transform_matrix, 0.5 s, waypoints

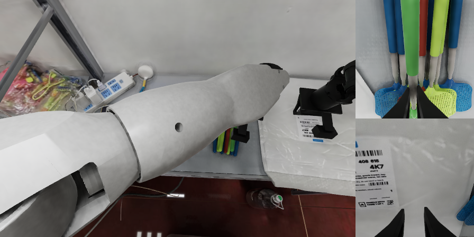R 654 -212 81, 13 -1 -99, 9 100 0, 23. L 637 -15 67, 13 -3 -99, 22 98 0, 8. Base. Head 0 58. Camera 373 154 572, 43 5 -90, 6 -100 -2
right matrix: -0.987 0.090 0.134 0.654 0.089 0.996 -0.014 -0.212 -0.135 -0.002 -0.991 0.081; gripper: 0.023
left matrix: -0.967 0.216 0.132 0.637 0.214 0.976 -0.029 -0.015 -0.135 0.000 -0.991 0.067; gripper: 0.008
base: 0.000 0.000 0.000
head: 0.000 1.004

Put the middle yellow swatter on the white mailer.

right matrix: -0.987 0.102 0.125 0.650 0.099 0.995 -0.028 -0.210 -0.127 -0.016 -0.992 0.077
left matrix: -0.968 0.215 0.130 0.624 0.214 0.977 -0.024 0.019 -0.132 0.005 -0.991 0.072; gripper: 0.000
base: 0.000 0.000 -0.002
